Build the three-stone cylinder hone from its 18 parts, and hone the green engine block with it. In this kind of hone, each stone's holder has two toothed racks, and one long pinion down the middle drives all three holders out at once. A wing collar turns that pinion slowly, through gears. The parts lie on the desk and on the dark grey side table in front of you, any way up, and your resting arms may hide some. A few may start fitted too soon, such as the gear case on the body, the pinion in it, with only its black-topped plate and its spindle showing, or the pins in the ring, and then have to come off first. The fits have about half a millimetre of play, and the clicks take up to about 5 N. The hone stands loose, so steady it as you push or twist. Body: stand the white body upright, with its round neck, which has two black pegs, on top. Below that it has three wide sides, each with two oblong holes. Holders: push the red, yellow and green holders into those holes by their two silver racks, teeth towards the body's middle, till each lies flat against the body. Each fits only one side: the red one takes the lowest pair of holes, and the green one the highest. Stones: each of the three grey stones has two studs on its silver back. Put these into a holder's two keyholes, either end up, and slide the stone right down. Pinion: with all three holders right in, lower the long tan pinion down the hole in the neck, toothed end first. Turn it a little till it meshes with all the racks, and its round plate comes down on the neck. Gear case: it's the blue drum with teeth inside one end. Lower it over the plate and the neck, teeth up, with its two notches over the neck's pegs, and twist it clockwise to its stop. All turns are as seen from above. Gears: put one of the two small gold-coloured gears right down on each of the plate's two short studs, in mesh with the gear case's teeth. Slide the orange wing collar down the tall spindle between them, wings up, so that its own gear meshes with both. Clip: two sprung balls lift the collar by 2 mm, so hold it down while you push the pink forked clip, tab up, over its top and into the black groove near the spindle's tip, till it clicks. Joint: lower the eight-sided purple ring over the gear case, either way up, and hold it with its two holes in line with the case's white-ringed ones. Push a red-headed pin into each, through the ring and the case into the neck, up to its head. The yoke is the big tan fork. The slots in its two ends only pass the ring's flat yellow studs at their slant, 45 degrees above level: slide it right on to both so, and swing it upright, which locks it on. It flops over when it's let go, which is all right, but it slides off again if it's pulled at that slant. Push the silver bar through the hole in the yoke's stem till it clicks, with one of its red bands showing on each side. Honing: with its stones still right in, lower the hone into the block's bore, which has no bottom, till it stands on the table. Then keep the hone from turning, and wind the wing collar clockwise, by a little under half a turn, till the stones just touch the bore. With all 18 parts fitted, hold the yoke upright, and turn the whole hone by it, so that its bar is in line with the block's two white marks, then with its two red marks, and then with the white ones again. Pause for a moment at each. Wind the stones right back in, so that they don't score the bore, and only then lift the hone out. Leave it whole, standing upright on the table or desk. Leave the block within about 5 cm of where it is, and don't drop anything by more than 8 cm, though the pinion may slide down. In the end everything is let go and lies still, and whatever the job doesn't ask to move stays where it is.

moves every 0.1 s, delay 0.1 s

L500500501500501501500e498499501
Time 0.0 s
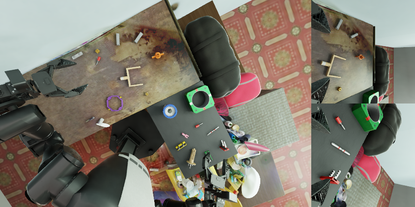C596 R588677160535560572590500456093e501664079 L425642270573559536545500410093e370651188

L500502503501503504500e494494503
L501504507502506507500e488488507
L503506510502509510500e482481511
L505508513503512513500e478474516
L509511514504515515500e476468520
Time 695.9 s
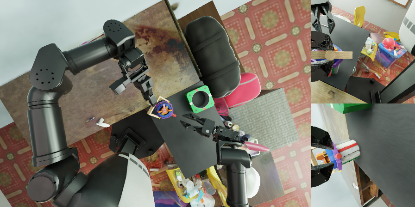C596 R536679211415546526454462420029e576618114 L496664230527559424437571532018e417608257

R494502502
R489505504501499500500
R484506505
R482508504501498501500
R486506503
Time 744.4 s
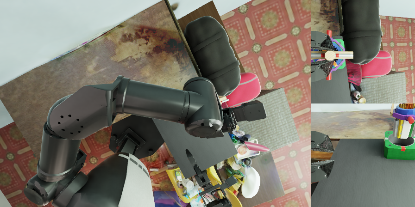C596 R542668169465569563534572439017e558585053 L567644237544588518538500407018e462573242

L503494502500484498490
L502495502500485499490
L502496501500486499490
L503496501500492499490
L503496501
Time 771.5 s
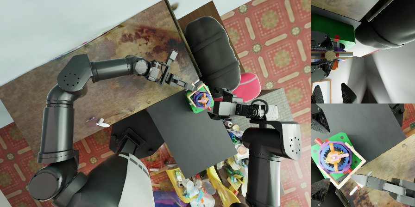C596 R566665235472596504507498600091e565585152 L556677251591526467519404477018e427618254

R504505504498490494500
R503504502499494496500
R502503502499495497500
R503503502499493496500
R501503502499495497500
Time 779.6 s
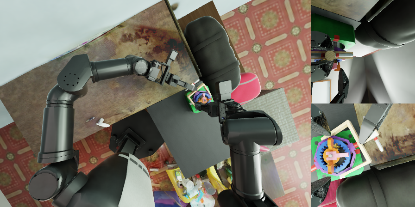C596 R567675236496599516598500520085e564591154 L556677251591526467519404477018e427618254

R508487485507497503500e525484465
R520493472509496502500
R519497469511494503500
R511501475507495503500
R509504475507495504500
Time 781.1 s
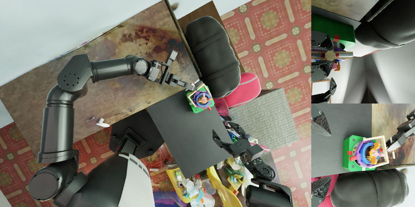C596 R585669204470576558589501546085e579596089 L556677251591526467519404477018e427618254

R505504489503499501500
R505504490503499501500
R504505491
R503504492501499502500
R502502493
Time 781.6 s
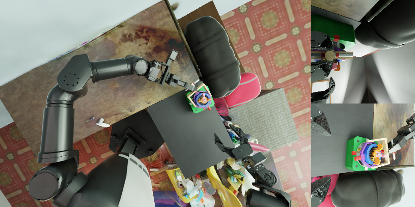C596 R588670199467572561588500548085e578597084 L556677251591526467519404477018e427618254

R504504492501500501500
R503503494502499501500
R502504494
R501504496
R499503498
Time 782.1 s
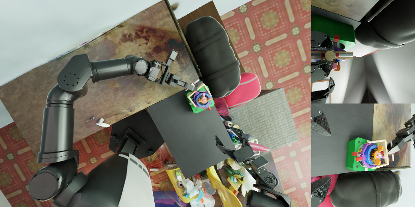C596 R589670197465570563587500549085e577598083 L556677251591526467519404477018e427618254

R499503499
R499503499
R500502499
hold
hold
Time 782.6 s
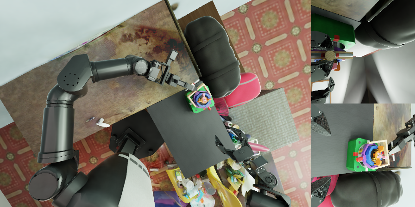C596 R589671197465570562587500549085e577598082 L556677251591526467519404477018e427617254

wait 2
L501496499506500504490
L502491497511500509490
L503487497513500511490
L503487496513500511490
L504488495514500511490
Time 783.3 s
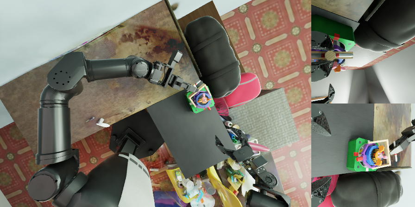C596 R589671197465570562587500549085e577598082 L556675250587542472531412464018e425612256

L505488495514500511490
L505489495513500510490
L506490494513500510490
L506490494514500511490e517477501
L507490493514501511490e521476500
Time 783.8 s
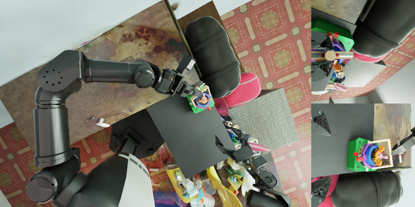C596 R589671197465570562587500549085e577598083 L558670247576563485547431445018e428603257

L507491493514501511490
L508492493514500511490
L508493493513500510490
L507495493511500509490
L506496495508500507490
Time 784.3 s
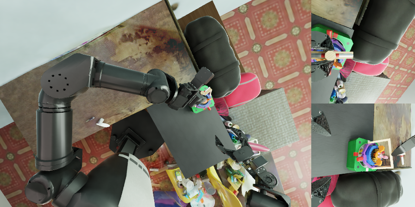C596 R589671197465570562587500549085e577598083 L561666244562578502558456432018e439594256

L506496495508501506490
L505497496508501506490
L505497495508500506490
L505497496507500505490e518488492
L505498497506500505490e517488492
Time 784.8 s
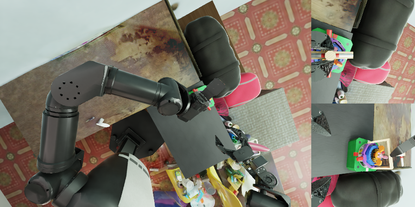C596 R589671197465570562587500549085e577598083 L563665241553584513562472427018e449590252

L504498497506500504490
L504498497505500504490
L504498497504500504490
L504498498504501503490
L503498498504501502490
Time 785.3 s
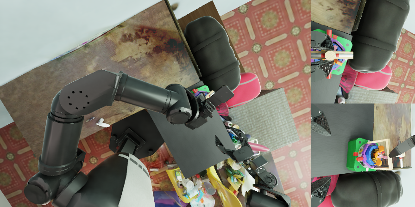C596 R589671197465570562587500549085e577598083 L565665240546587519564483425018e456586249

L503499498504500502490
L503499498504500502490
L503499498503500502490
L502499499503500502490
L502499498503500502490
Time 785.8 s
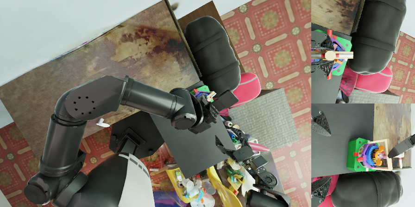C596 R589671197465570562587500549085e577598083 L566664239543587524564489424018e459585247

L502499498503500502490
L503499498503500502490
L503499498503500503490
L503499498503500503490
L502499498503501502490e506504496
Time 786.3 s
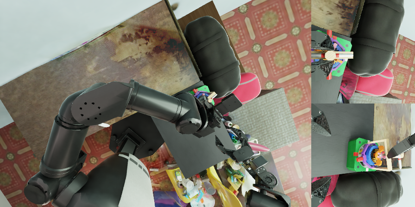C596 R589671197465570562587500549085e577598083 L566664238539588528565495424018e463584244

L502499498503501502490e505505497
L503500498
L502500499502505501490
L501499499501510500490
L501499500501512500490
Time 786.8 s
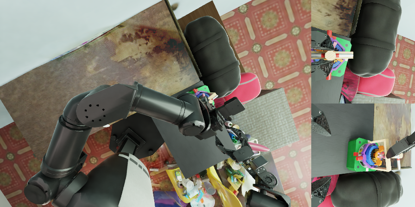C596 R589671197465570562587500549085e577598083 L567664237539588529561499420018e465585243

L501499501500513500490
L501499501500513500490
L500499501501512500490
L500499501501506500490
hold
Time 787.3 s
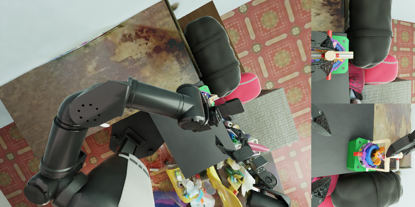C596 R589671197465570562587500549085e577598083 L567664237544588520542499409018e463583244

hold
hold
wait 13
L500500500500507500490
L501500499500514500490
L500499500500516500490
